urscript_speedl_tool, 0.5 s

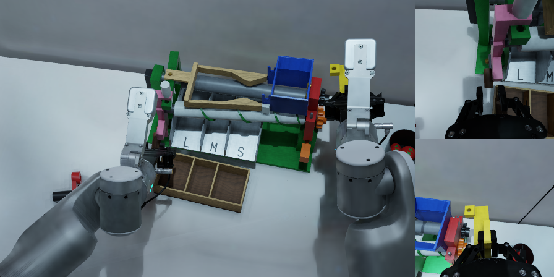R 232 814 542, 17 50 85, 98 -19 -8, 9. L -98 967 522, 9 70 71, 100 -5 -8, 23. Camera 1043, 0 87 49, 100 0 0

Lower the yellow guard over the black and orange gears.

speedl(in_tool([-0.020, -0.035, 0.026, -0.09, 0.00, 0.29]), a=5) # right
rq_move(255) # right
speedl(in_tool([0.000, 0.000, 0.000, 0.00, 0.00, 0.00]), a=5) # left
rq_move(172) # left
